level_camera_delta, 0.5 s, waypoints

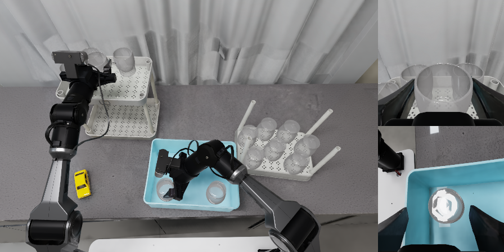R -65 728 222, -56 82 -10, 8 17 98, 82. L -287 495 535, 4 19 98, 100 1 -4, 70. Camera 852, 0 85 52, 100 0 0

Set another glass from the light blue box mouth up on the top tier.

R497486508494595483501 L505547518499501501492
